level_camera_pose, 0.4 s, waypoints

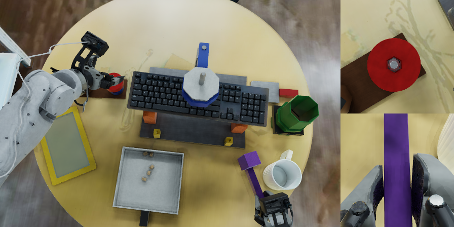R 273 858 21, -21 57 79, 96 0 27, 22. L -193 770 396, 39 70 60, 84 0 -55, 91. Camera 918, 0 95 31, 100 0 0
R568715255479557579596500527022 L452692349539570560584500445091

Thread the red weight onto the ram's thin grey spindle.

R568715255478558579596500528000 L450693350538571559584500446091
